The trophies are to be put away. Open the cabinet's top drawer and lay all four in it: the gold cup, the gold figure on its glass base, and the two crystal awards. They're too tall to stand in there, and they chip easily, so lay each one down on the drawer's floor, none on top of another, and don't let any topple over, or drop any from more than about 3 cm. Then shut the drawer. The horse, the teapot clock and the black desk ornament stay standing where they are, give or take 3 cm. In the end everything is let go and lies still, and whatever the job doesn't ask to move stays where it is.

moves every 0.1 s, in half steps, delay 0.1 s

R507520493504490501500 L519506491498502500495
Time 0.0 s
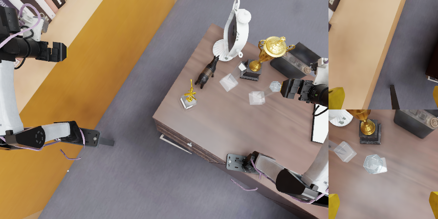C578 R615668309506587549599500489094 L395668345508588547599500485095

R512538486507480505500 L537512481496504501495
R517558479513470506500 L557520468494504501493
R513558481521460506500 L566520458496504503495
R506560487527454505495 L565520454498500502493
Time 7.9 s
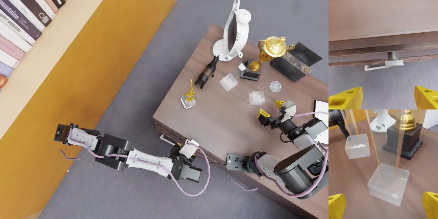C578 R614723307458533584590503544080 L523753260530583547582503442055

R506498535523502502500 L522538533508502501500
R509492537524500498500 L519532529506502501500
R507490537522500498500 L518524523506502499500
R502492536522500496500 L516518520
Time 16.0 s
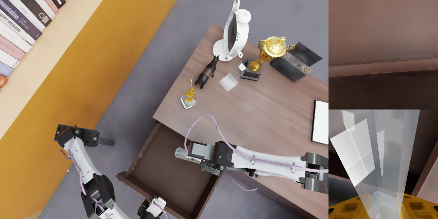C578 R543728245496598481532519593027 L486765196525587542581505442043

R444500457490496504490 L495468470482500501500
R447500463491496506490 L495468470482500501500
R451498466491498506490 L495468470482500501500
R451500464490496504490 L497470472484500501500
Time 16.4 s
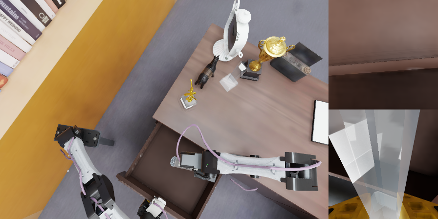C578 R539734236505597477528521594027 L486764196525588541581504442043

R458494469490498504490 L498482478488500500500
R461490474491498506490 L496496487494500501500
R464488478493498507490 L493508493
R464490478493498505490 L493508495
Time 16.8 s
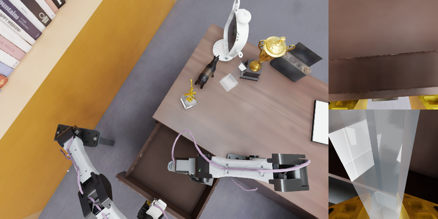C578 R537737233509596475527522594027 L487760193526590536581500442043

R466492478493498505490 L493508495
R468488481493498505490 L493508495
R468486481493498507490 L493508495
R470486481493498505490 L493508495
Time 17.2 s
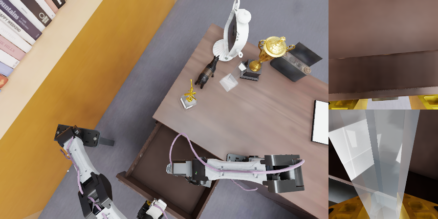C578 R536739230511596474525522594027 L487760193526590536581500442043

R468488479491498506490 L493508495
R471486483493498505490 L493508497
R473482486493500507490 L496508499
R476480490493500507490 L496506499
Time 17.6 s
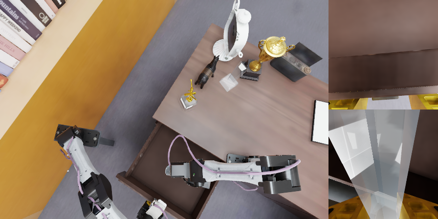C578 R535740229512596474524523594027 L486760193525590535581500442043

R476478492493502507490 L496506501
R476478492493500507490 L496506501
R476478492493500507490 L496506501
R476478492493500507490 L496506501
R476478492493502507490 L498506500
R476478492493502507490 L498506500
R481482493495500505490 L498506500
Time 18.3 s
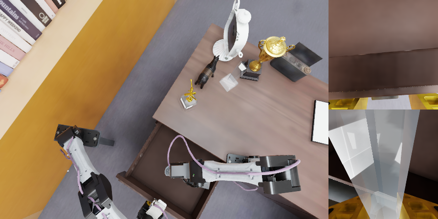C578 R534739228511596473524524594027 L486760193525590535581500442043

R487484496 L496506501
R489486496 L496506501
R489486496 L498506500
R489486496 L496506501
R489486496 L498506500
R489486496 L498506500
R489486496 L498506500
R491488495 L496506501
R493490497 L498506500
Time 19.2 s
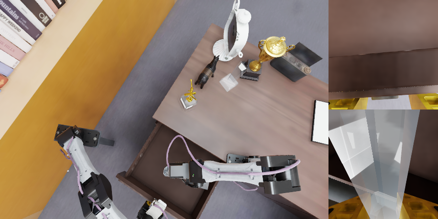C578 R532739228510596473524524594027 L486760193525590535581500442043

R495492497 L498506500
R495492497 L498506500
R495492497 L498506500
R495492497 L496506501
R495492497 L498506500
R498494498 L498506500
R500496498 L498506500
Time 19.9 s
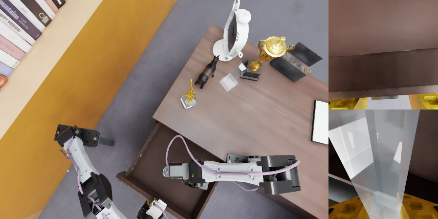C578 R532738228509596472524525594027 L486760193525590535581500442043

L498506500
L498506500
L498506500
L498506500
R495506481496496499490 L498504500
R487512462493492495490 L498504500
R481522438490488492490 L498504500
R477528425486486492490 L498506500
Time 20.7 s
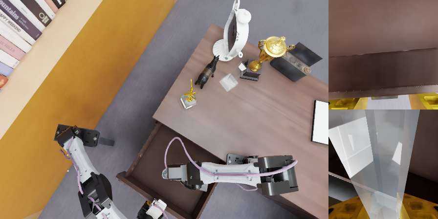C578 R531738226511595471522526594027 L486760193525590535581500442043

R476536423485486495490 L496506501
R475542427485488497490 L496506503
R489556451489494496490 L496506503
R506566475493498495490 L496506503
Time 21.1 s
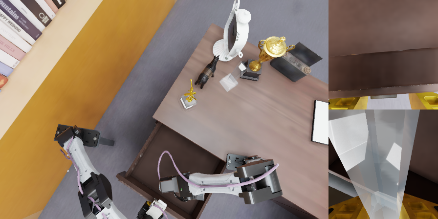C578 R528745213520592467514531594027 L487760193525590535581499442043

R511576492 L496506503
R516586497 L496506503
R514592500 L496506503
R512594498 L496506503
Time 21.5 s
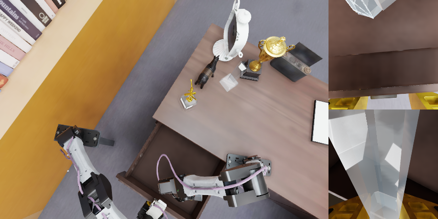C578 R528754211521591465514532594027 L487760193525590535581499442043

R508592499 L496506503
R508592499 L496506503
R508586501498502502490 L496506503
R511580502500502502490 L496506503
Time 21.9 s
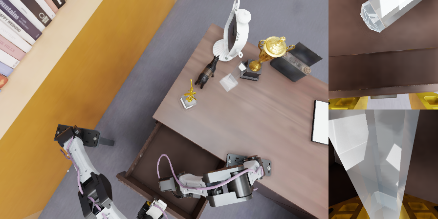C578 R528770212522591466514532594027 L487760193525590535581499442043

R514564508504502501490 L496506503
R517550513508500499490 L496506503
R519536517510500498490 L496506503
R526532522513500496490 L498504502
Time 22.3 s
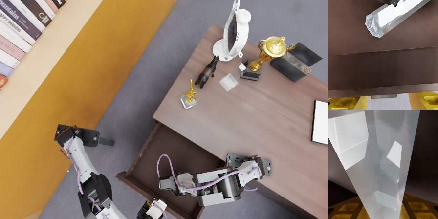C578 R528779211520592465514532594027 L486760193525590535581499442043

R530530523513500494526 L498504502
R530530523513500494526
R532528521513500494523
R532526523513500492500
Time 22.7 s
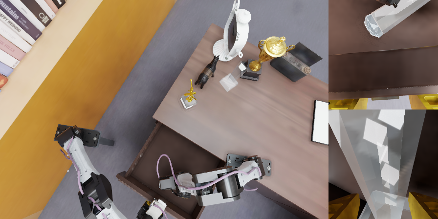C578 R527779211519592465513533594051 L486761193525590535581500442043

R534522522513500492500
R534518522513500492500
R525496528513500494500
R516474534511500496500
R514450544513500496500
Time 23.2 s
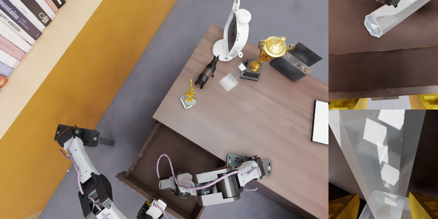C578 R527779211519592465513533594051 L486761193525590535581500442043

R509430551512500498500
R513428563516504501500
R525434571522506500500
R538444579526510499500
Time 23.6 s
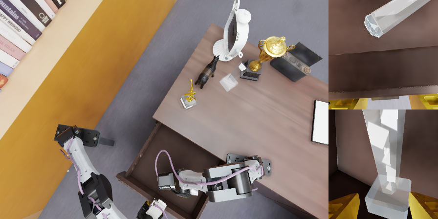C578 R523766215515592465515533593051 L486761193525590535581500442043

R547452585530512499500
R552460590535516500500
R549462593535520502500
R545466596538524506500
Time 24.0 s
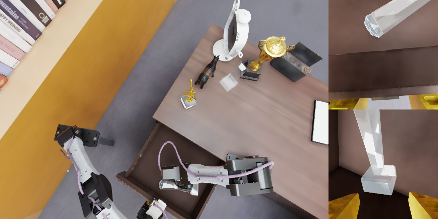C578 R525755225506596471520527594051 L486761193525590535581500442043

R544466598538526508500
R544470598540528507495
R544470598540528507495
R542474598540530507495
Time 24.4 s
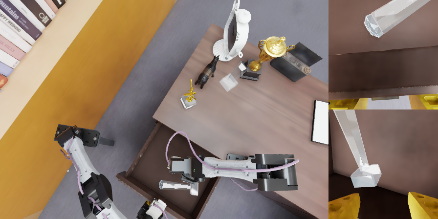C578 R527745236494598482529519594049 L486761193525590535581500442043

R544474600540530507500
R544476600540532507500
R546476600540532509500
R546476600538534510500
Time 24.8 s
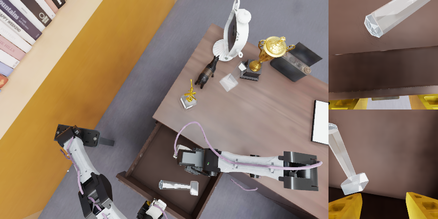C578 R529737248482598496541511591046 L486761193525590535581500442043

R544476600538534510500
R542478600538534510500
R542478598540534509500
R544480598541534511500
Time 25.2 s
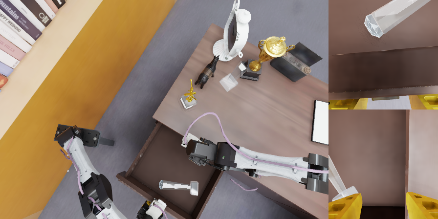C578 R533729260473596511553505585046 L486761193525590535581500442043

R542476600541536513500
R538474601541536515500
R532468600540536517500
R528468599542534519500
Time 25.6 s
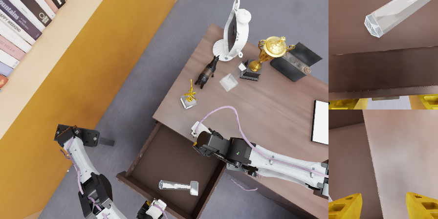C578 R537722271466590529566501575046 L486761193525590535581500442043

R526466599542532519500
R522468602544532521500
R518468604545532523500
R512480581537526516500
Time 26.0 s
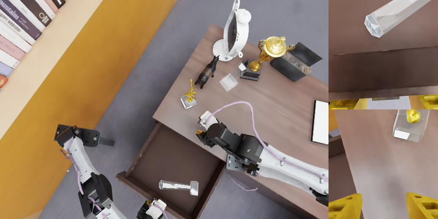C578 R540715283460580546576500565046 L486761193525590535581500442043

R506486578538522518500
R499490575540520519500
R503496573538520518500
R498496567538518518500
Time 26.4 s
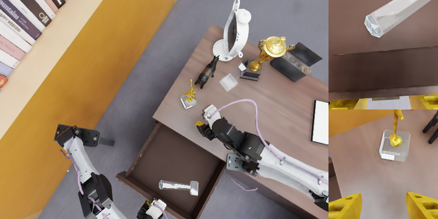C578 R540714291457570557580500560046 L486761193525590535581500442043

R495494562536516518500
R496502556533516515500
R500502549529516513500
R502500544528514511500
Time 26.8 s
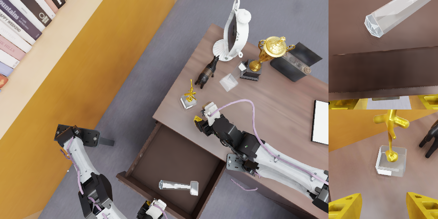C578 R538714296453561564581501558046 L486761193525590535581500442043

R505500540526514512500
R507502537526514510500
R510502533521514506500
R511502530521514506500
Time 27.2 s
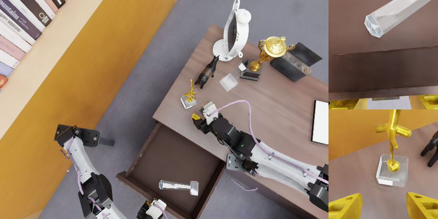C578 R535716299450553568581501558046 L486761193525590535581500442043

R513502530519514507500
R517506525517514505500
R520504523514514502500
R522500519513514502500
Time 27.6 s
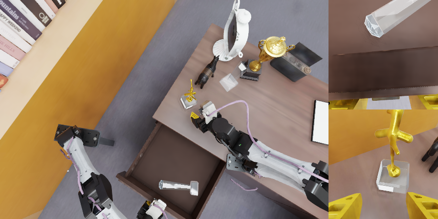C578 R534716301449550570581501559046 L486761193525590535581500442043

R522502519512514500500
R523504516510516500500
R523506516510516500500
R525508516510516498500
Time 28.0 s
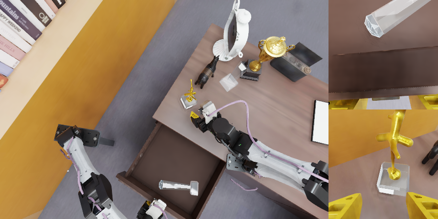C578 R534715301448548571581501559046 L486761193525590535581500442043

R525508516508514499500
R525508514508514499500
R523510514508514499500
R523508514508514499500
R523510514508514499500
R523508514508514499500
R522516522514518502500
R522522531519520505500
R521530541526524508500
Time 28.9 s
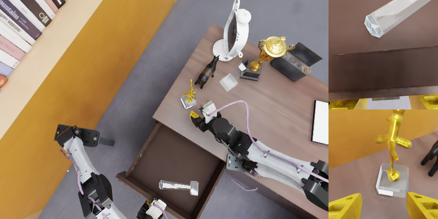C578 R534716302449547572582500558046 L486761193525590535581500442043

R520522547530526511500
R516506556538528518500
R517490560540530521500
R513480563541528523500
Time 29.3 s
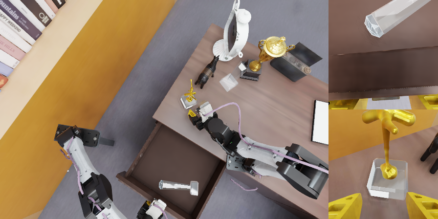C578 R533725306452543577584497554046 L486761193525590535581500442043

R511470563541524525500
R515464550534522522500
R512458547530518521500
R509454541527516518500
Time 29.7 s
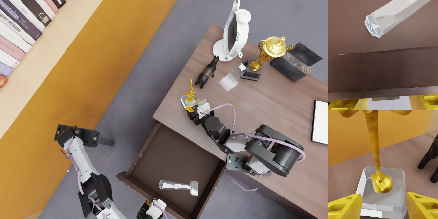C578 R531729313454533582586496550046 L486761193525590535581500442043

R511464539523516514500
R515480528516514509500
R518486523514514508500
R518488523511514506500
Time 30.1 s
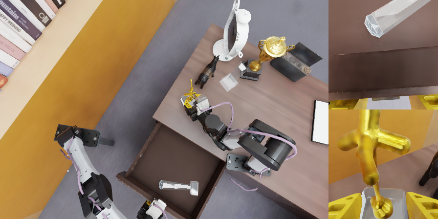C578 R529725317453525585587497549046 L486761193525590535581500442043

R518492521509512505500
R518492519509512505500
R517496517507512505500
R520498513507512503500
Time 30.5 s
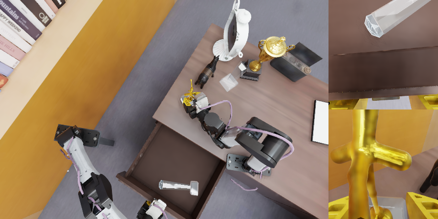C578 R528725320454523586588498548046 L486761193525590535581500442043

R524496510507512503500
R526496508507512503460
R526496508507512503460
R525496506507512503474
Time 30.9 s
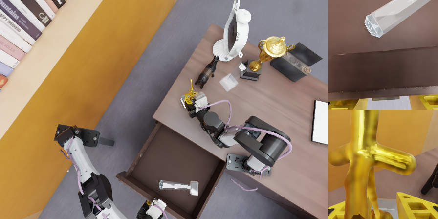C578 R528725320454522586588498548026 L486761193525590535581500442043

R528498507507514503494
R528498507505514503495
R527498505505514503495
R527498505505514503495
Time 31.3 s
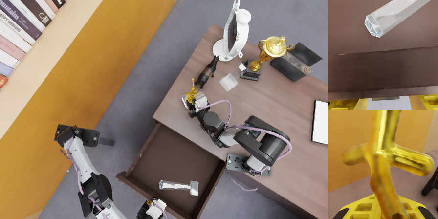C578 R527725320453522586587497549005 L486761193525590535581500442043

R527498505505514503495
R528498507505514503495
R527498505505514503495
R527498505505514503495
R527498505505514503495
R528498507505514503495
R527498505505514503495
R527498505505512503495
R527498505505512503495
R527498505505512503495
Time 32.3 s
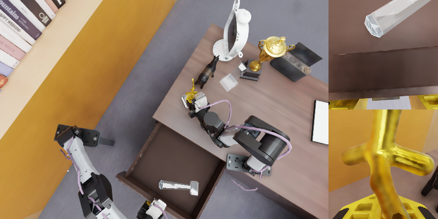C578 R527725320453522586587497548005 L486761193525590535581500442043

R527498505505512503495
R527498505505512503495
R522462510513514514495
R517428515523514526495
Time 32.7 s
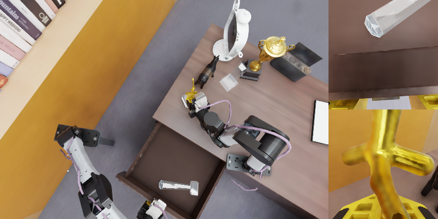C578 R527724320453521586588497548005 L486761193525590535581500442043

R515400518531514535495
R516372520540516544495
R515370514533512537495
R513376506525510528495
R508370486520504521495
R501366469518498519495
